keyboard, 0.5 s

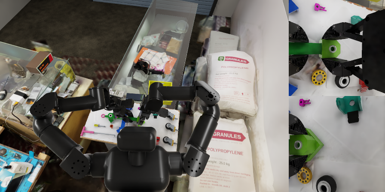R -2 1054 494, -25 97 3, -14 0 -99, 40. L -63 1057 503, 49 87 -7, -13 0 -99, 24. Camera 1091, 2 84 55, 100 -3 0

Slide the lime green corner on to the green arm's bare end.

R> a13 w2 x40 L> x24
